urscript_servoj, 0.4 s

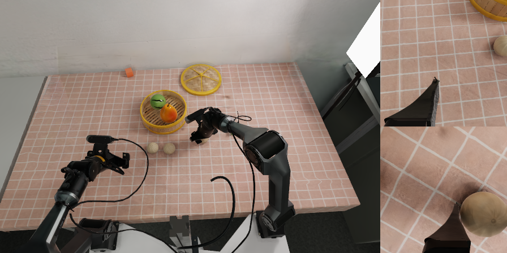R joints 30 114 -76 0 44 1, 369 -88 25, 19 10 -98, 49 -87 0, 58. L joints -7 57 -33 -2 36 2, 249 261 134, 56 -9 -82, -15 -99 0, 99. Camera -126 -10 912, 53 -3 -85, -7 -100 -1
servoj([0.5320, 1.9930, -1.3319, -0.0016, 0.7640, 0.0156]) # right
rq_move(108) # right
servoj([-0.1278, 0.9883, -0.5815, -0.0393, 0.6254, 0.0375]) # left
rq_move(1) # left

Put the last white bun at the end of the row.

servoj([0.5623, 1.9639, -1.3651, -0.0067, 0.8285, 0.0345]) # right
rq_move(141) # right
rq_move(0) # left
